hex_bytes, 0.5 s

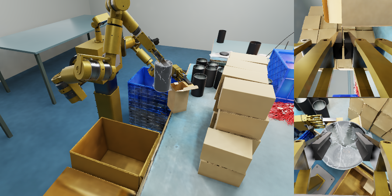R 96 380 874, 62 76 18, 26 2 -97, 47. L 267 566 985, 33 -1 -94, 1 100 0, 3. Camera 736, 0 56 83, 100 0 0

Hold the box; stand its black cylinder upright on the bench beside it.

6FE88C7A77C57EA7F1072800800800800800800FC3
